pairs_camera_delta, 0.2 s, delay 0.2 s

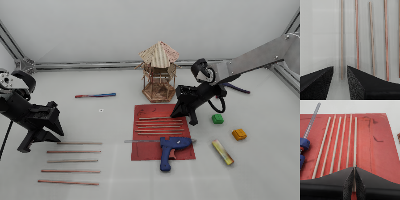R 92 61 568, -58 57 59, -2 -73 69, 3. L -305 125 489, 28 66 70, -2 73 -68, 24. Camera 475, -1 -69 -72

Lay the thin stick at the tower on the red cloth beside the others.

R: position x=+0 y=+0 z=+0 rotation rx=-0.1 ry=+0.1 rz=+0.1 grip=-3 | L: position x=-1 y=+4 z=+1 rotation rx=-0.1 ry=-0.4 rz=+0.2 grip=-1
